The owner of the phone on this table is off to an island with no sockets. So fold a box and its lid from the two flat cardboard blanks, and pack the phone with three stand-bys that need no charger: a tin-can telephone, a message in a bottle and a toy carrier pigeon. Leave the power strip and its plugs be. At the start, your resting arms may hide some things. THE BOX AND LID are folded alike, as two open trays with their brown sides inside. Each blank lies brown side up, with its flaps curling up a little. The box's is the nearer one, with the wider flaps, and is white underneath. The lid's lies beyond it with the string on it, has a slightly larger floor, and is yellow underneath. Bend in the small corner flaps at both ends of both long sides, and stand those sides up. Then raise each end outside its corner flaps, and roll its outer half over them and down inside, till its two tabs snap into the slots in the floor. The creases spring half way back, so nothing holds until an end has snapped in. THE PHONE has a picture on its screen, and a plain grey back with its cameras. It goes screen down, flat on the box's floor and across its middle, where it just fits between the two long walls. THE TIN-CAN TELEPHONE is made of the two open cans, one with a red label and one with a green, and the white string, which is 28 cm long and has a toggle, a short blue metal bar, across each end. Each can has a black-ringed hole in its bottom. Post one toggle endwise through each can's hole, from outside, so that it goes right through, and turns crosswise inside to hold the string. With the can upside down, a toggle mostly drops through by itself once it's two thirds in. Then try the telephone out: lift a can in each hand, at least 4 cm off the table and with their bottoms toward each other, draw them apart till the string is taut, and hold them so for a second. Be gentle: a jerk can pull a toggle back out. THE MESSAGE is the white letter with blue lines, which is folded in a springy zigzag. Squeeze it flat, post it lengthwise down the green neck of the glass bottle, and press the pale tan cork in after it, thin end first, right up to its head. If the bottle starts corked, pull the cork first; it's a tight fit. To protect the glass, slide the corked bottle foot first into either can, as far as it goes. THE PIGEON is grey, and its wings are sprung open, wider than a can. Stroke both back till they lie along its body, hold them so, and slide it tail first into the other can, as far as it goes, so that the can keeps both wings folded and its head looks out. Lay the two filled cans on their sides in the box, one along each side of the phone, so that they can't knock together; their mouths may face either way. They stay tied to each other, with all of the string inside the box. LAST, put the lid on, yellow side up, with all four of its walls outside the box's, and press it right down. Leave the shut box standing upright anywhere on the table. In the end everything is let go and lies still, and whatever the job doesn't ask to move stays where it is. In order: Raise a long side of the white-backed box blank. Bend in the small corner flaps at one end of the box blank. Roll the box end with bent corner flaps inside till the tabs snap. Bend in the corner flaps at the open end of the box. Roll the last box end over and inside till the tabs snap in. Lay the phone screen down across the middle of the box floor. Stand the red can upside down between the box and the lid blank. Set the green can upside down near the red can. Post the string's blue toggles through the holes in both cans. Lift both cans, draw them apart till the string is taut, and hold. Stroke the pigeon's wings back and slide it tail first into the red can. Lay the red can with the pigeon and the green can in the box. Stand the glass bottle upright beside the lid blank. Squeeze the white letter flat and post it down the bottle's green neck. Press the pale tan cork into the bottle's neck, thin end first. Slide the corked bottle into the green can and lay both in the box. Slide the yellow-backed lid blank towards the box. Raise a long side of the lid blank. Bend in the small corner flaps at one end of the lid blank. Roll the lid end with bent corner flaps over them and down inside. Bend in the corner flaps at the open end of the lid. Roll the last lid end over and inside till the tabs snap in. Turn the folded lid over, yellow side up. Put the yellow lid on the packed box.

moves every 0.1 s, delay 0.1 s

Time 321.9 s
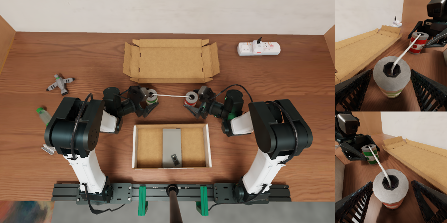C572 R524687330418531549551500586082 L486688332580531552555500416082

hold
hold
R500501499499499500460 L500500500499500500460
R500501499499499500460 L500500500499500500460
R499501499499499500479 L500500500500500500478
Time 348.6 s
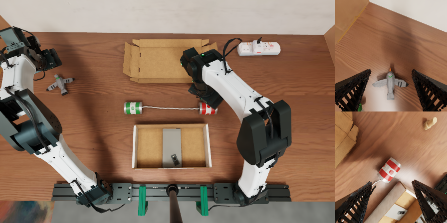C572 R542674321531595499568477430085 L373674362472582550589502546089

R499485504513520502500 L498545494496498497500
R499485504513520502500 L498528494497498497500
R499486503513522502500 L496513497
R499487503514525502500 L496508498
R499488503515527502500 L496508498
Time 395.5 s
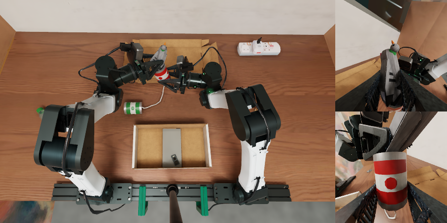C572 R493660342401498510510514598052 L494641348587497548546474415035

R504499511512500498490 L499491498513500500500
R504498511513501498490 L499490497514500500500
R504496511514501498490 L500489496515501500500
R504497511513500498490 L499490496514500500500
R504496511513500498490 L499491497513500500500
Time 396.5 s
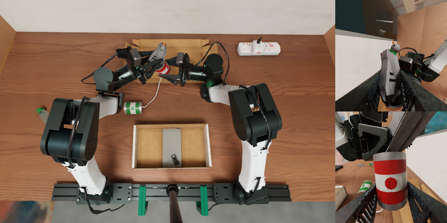C572 R493655346400497509510482598052 L494635346587480546547502412035

R504501508503501499490 L500497499505501501500
R504502507 L501497499503501501500
R504502507 L501497500
R504502506 L500497500
R504502506 L500497500
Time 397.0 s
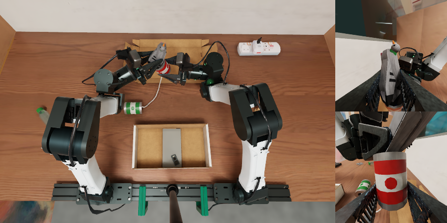C572 R493655346400498509510478597052 L494634346587478545547504412035

R504502506 L500497500
R504502506 L500497500
R504502506 L500497500
R504502506 L500497500
R504502506 L500497500
R503502505 L500497500
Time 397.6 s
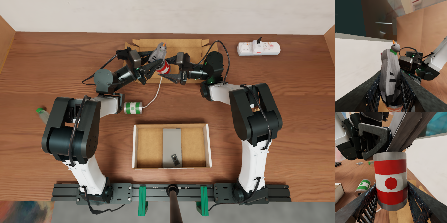C572 R493655347400498509509477597052 L494634346587478545547505412035

R503503505
R503504504
R503504504
R503504504
R503504504
R503505504
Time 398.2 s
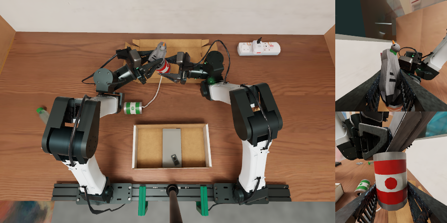C572 R493654347400498509509476597052 L494634346587478544547506412035

R503504504
R503505504 L500498499
R503505504 L499497499
R503504504 L500496499500500500508
R503505504 L500495498500500500508
R503505504 L500494499501499499509
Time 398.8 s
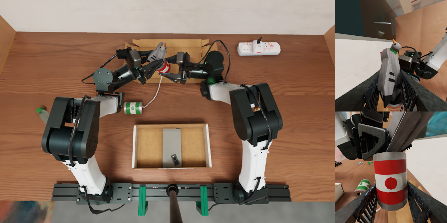C572 R493654347400498508509475596052 L494634346588479543545506411042

R503505504497501500490 L499493499502499499505
R503505504497501500490 L499493500
R502505504497501500490 L498493501501498499500
R502505504497501500490 L498492502501497498500
R502505503497501500490 L498492502501497498500
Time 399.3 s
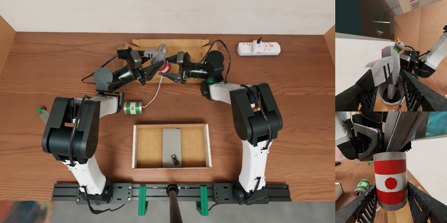C572 R493654347400498509509475596052 L495635345589480542544506410046

R502505503496501500490 L498492502501497498500
R502505504496501500490 L498492502501497498500
R502505503497501500490 L498492502501497498500
R502505503496501500490 L498492502501497498500
R502505504496501500490 L498492502501497498500
R502505503496501500490 L498493501501497499500
R502505503496501500490 L498493501501498499500
R502506503496501500490 L498493501
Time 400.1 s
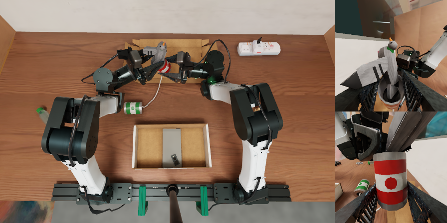C572 R493654347400498509509475596052 L495634345589480542544506410046

R502506503496501500490 L499494501
R502506503496501500490 L499494501
R502506503496501500490 L498494501
R502506503496501500490 L498493501
R502506503496501500490 L498494501
R502506503497501500490 L499494501
R502506503 L499494501
R501506502 L498494501
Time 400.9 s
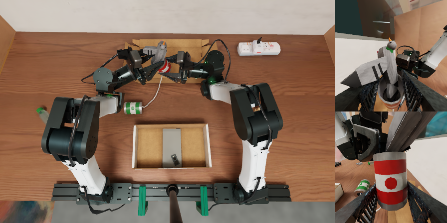C572 R493654347400498509509476597052 L495634345589480542544506410046

R501506502 L498494501
R501506501 L499494501
R501506501 L498494501
R501506501 L498494501
R501506502 L498494501
R501506501 L498494501
R501506501 L498494501
R501506501 L499494501
R501506501 L499494501
R501507501 L499495501
R501507500 L499495501
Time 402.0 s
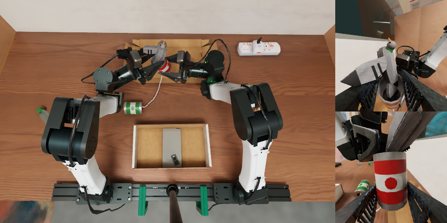C572 R493653347400497509509476597052 L495634345588480542544506410046

R500507500 L499495501
R500507500 L499495501
R499507499 L499497501501498499517
R497507498 L498499502501498499517
R498508499 L499500501501498499511
R499509499
R499509499
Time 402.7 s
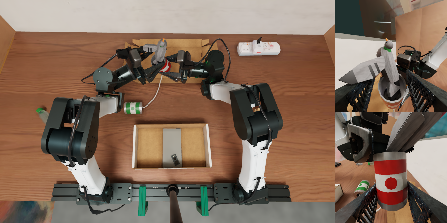C572 R493653348400497509509475596052 L494634346588479543545506411065

R499509499 L499501499
R498506498 L499502499
R497503498 L498503499
R496500497 L497505498
R495497497 L497506498
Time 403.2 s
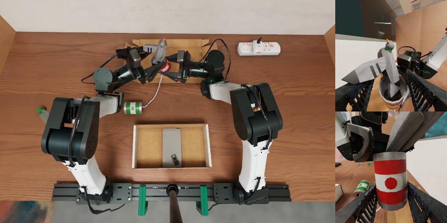C572 R493653348400497509509476597052 L494633346587478543546507411065

R495494496 L496507499
R494490496 L496507499
R496489496 L497508499
R496488496 L497509499
R496488497 L497509499
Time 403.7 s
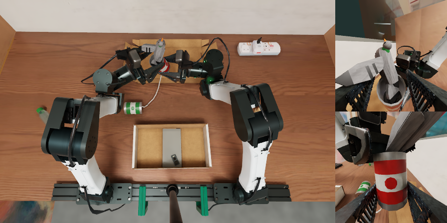C572 R492652347400498508508477597052 L494633345587478543546507411066

R496490497 L497509499
R496493498 L497509499
R497495498 L497509500
R498496499 L497509500
R498496499 L497509500
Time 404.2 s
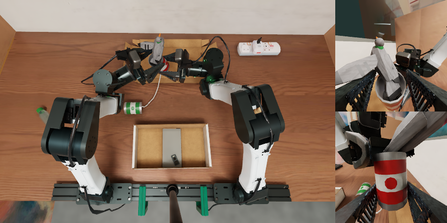C572 R491650346400498508508477597052 L494633345587477543546508411066

R498496498 L497509500
R498496498 L497509500
R498496499 L497509500
R498496498 L498509501
R498496498 L498508501
R498496498 L498505500
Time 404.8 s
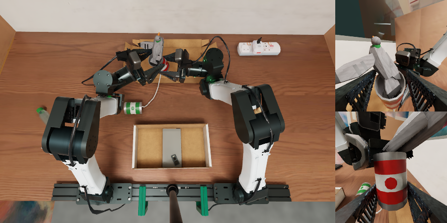C572 R491650346400498508508477597052 L494635345587478543546507411066

R498496498 L498504500
R498496498 L498503500
R499497498 L498503500
L498503501
R500504499 L498503501
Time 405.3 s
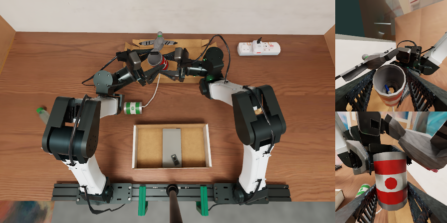C572 R491647346400497509509476597052 L494635345587478543546507411066

R500507499 L498502501
R500507499 L498502501
R500507499 L498502501
R500507499 L498502501
R500507499 L498502501
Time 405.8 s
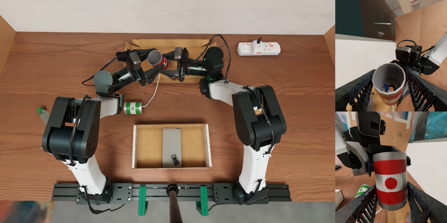C572 R491647346400497509509476597052 L494635345587478543546507411066

R500507499 L498502500
R500507498 L499502500
R500506499
R501506499
R501506499
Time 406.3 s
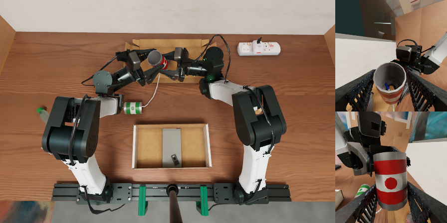C572 R491648346400497509509476597052 L493635345587478543546506411066

R501506499
R502506499 L489499495
R503506500 L479498489499501501500
R503506500 L476503500494499508490
R503506500 L479502511491499514490
R514513492495499498490 L486493519496498519484
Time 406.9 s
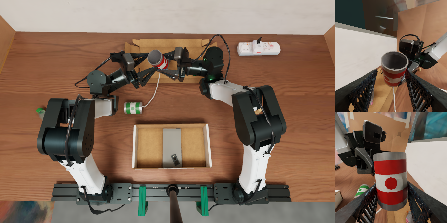C572 R491648348401497512512477596052 L487644345589493546545490411057

R524520482492498498490 L488483527505497522489
R520517479493496498490 L493472523515497517494
R522515477493495498490 L494470527517497518489
R527513478492497498490 L496480529509498520489
R524509483494498499490 L497479524511498517495
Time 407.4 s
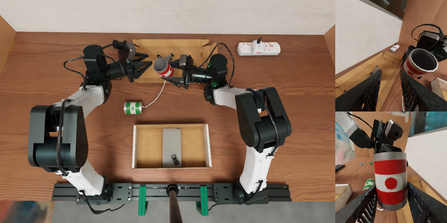C572 R497655342401501511511485598052 L484649353587517546548484414038

R526512483493498499490 L499485529513499518490
R527516479492498498490 L502503532504498520490
R523513482493498499490 L503504529504499516495
R523511483495498499490 L507509529505499517491
R522512481494497499490 L513514528502500517491
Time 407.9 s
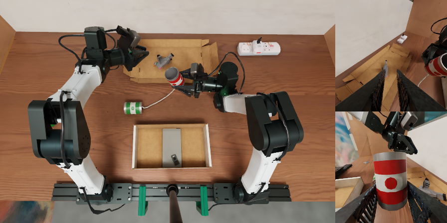C572 R507661335401505512512496599052 L481652364579538548555491417022

R523512480494497499490 L516515528501500516495
R525513480495497499490 L516518530500500517491
R524513480495497499490 L515519529499499517492
R523512480497497499490 L514516529500500516500
R516506485500496500490 L512508521502500512500
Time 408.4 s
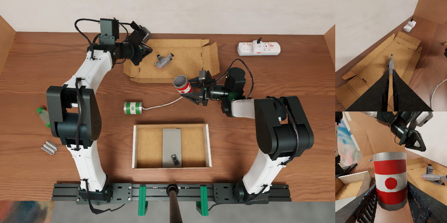C572 R515667330401509512513509599052 L485663373570556544557492418009

R509500489504496501490 L510505518503501510491
R504497492504496502490 L510502516502501509491
R503497493502496502490 L512502516502501509500
R503498493501497502490 L513503513502502508500
R503498494501497502490 L512502510502502507500
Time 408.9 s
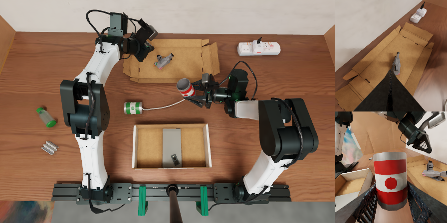C572 R518668328401510511512507599052 L486669379562566542560495420000

R503498494500497502490 L511500509502502506500
R503499494499497502490 L511498509502502505500
R503499494500497502490 L512498509502502505500
R503498494500497502490 L512499508502503505500
R503499494499497502490 L512498506502503504500
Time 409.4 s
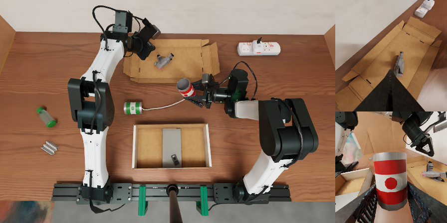C572 R518668328401510511512506599052 L487672382558571541561496421000

R503499494499497502490 L511495504503503503500
R503499494499497502490 L510493502504503502500
R503499494499497502490 L510492501504503502500
R503499494499497502490 L511491501504503502500
R503499494499497502490 L511491501504504501500
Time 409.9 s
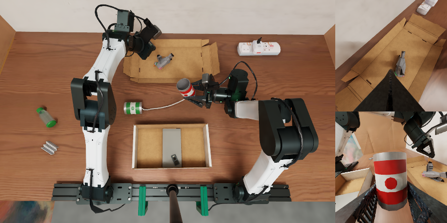C572 R518668328401510511511506599052 L487674383556572541561497421000

R503499495 L511491501504504501500
R502500496 L511491501504504501500
R501501498 L511491501503504501500
L511491501503504501500
L511491501504504501500
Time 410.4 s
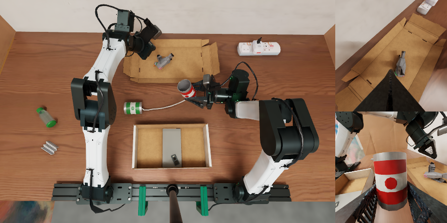C572 R518667326401508509509506599052 L487673383556572541561497421000

L511492500504504501500
L511493500503503501500
L511493500503503501500
L511493500503503501500
L511493500503503501500
L511493500503503501500
L509493500503503501500
L505493501503502500500
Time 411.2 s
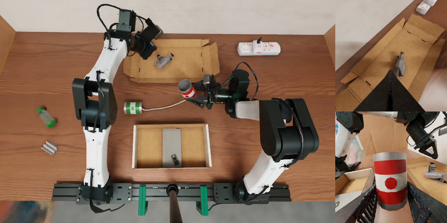C572 R518667326401508509509507599052 L489673382557572540560498420000

L501493502
L500493503
L500494502
L499493502
L499494502
L499494502
L499494502
L503504504500501502500
L506514506499501504500
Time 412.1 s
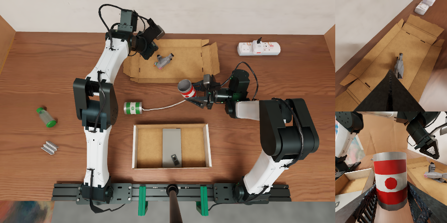C572 R518667326401508509509507599052 L490673383557572541559499419000

L507525505498500504500
L505534501498500504500
L502533499
L499533495
L500529488496500501500
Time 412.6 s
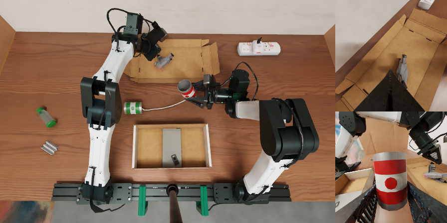C572 R518667326401508509509507599052 L492681385555573542559502419000

L502521483496500501500
L505510482497500501500
L506498483
L507484486
L506474487503499499500
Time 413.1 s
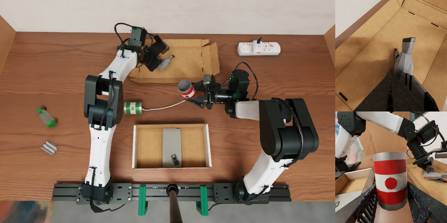C572 R518667326401508509509507599052 L493693379553577536558498419000

L506472487503499498500
L506475487503499498500
L506479486
L506481484
L506482484
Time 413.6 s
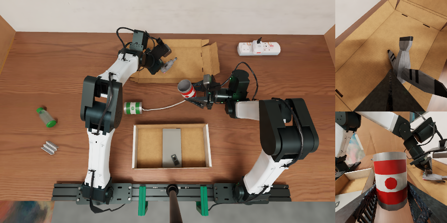C572 R518667326401508509509507599052 L496691374554576538557500418000

L507482484
L507481484501498499514
L506481484501498499505
L504475489499500501522
L501470495497501504520
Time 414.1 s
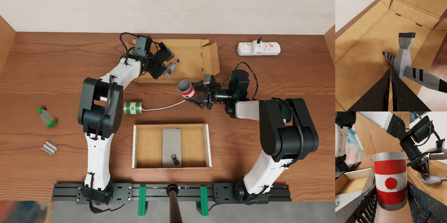C572 R518667326401508509509507599052 L498691368553577536557499418013

L498462506497502506540
L498454519501504507530
L499469518503504505515
L498493510502503503500
L497508501
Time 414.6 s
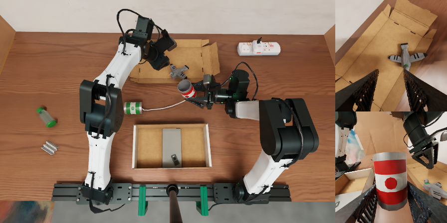C572 R518667326401508509509507599052 L498677371549581532555500417055

L496509499
L497504500
L497501500
L497502500
L497501500
L497502500
L497502500
L497501500
L497502500
L497501500
L497501500
L497501500
L497501500
L497502500
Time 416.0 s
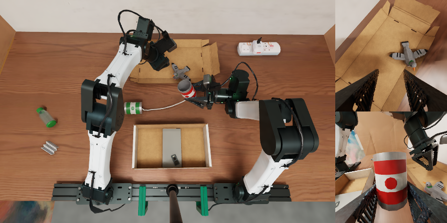C572 R518667326401508509509507599052 L498679371548582531554500416055

L498501501
L498501501
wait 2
L509505494499497502500
L518509488498494503500
L517510487498494503500
L518509482496493503496
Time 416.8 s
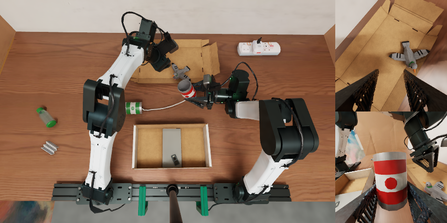C572 R518667326401508509509507599052 L501681370546583531555501417055

L515502486498492503500
L512499488499491502500
L508494491500493501500
L507491490500493501500
L507487492501494500500
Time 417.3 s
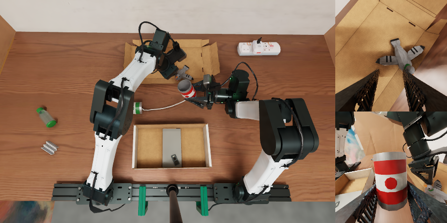C572 R518667326401508509509507599052 L507688365540587530560500420052

L508487492501494500500
L509484492502495500500
L509483492502495499500
L508485492502495499500
L508486492501495499500
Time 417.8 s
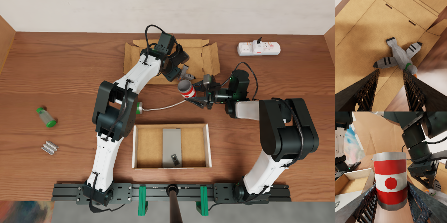C572 R518667326401508509509507599052 L510689363536588531563502422052

L506486493501496499500
L504486494501497499500
L502486495
L501485496
L501485495
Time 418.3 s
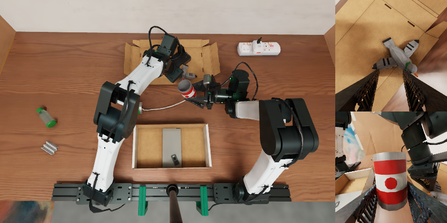C572 R518667326401508509509507599052 L511690362535588532564502424052

L501485496
L501485495
L501485496
L501485496
L501485496
L501485496
L501485495
L502485497
L503487499
L501491500
L500492500
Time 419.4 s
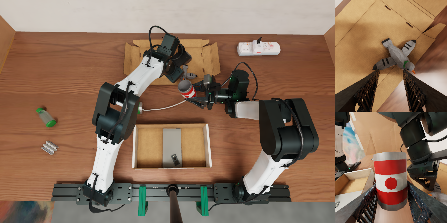C572 R518667326401508509509507599052 L511688361535588532565501424052

L500492500
L500492500
L500492500
L500492500
L500492500
L500494501
L501497501
hold
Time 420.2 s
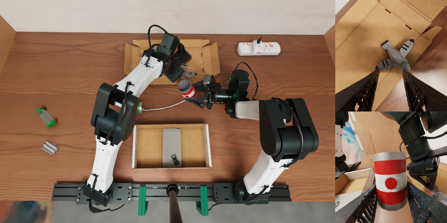C572 R518667326401508509509507599052 L511686361536587533566502425052

hold
hold
R500499487500502500490 L501491500500498500500
R499498474500505500490 L502483500500495500500
R499496468498507500490 L505481499500489499500
R499490474498508499490 L508480502502486498500
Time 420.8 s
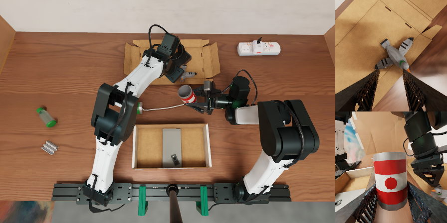C572 R519669318401507511511506599052 L511685359533588532569501427052

R499488483498508499490 L507483503503485498500
R498490488500507499490 L506489503502482498500
R497492490501506500490 L504496501500479498500
R496493495501504500490 L500501499499483499500
R496494499499503499490 L500503498499482499500
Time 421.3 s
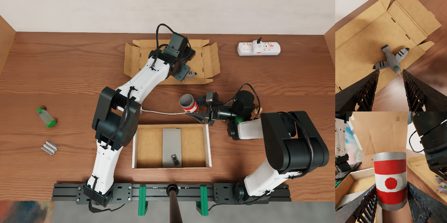C572 R520668311402508517517508598052 L516681359529587540581500442052

R497492503 L501502499499479499500
R497491503502502499490 L503500499499477499500
R497492503504502500490 L504499499500476499500
R496493503503502500490 L501499501500481499500
R496495503 L500499503501480499500
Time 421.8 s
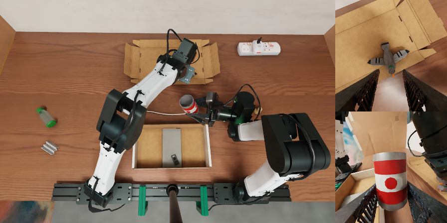C572 R520667311402508518518507598052 L518682357520587545592498462052

R497497502 L501499504500479499500
R497497502 L502499504501482499500
R497497502 L502501506501488499500
R497497502 L498507505500493501500
R497497502 L497508506500496501500
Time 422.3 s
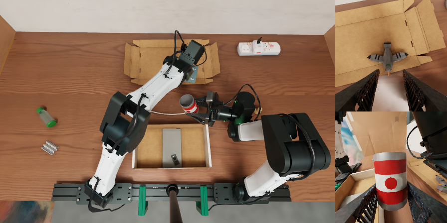C572 R520667311402508518519508598052 L519679356514586548598497478052

R497496501 L497508506500497502500
R498496501 L498508505
R499496501 L498508506
R499496501 L498508505
R499496500 L499508505
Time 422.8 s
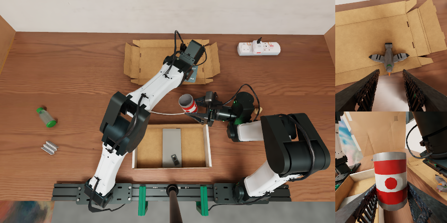C572 R519667311402509519520509598052 L519679356513586549598497480052

R499496500 L499508505
R499496500 L499508505
R499496500 L499508505
R499496500 L499508505
R500497500 L499508505
R500497500 L499510504
R500497500 L498513501
R500497500 L498512500
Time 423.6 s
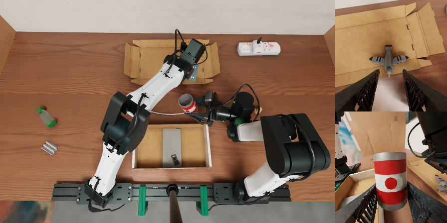C572 R519667311402509519520508598052 L519679358512586550598497481052

R500497500 L498508500
R500497500 L498507500
R500498500 L498507500
L498507500
L498507500
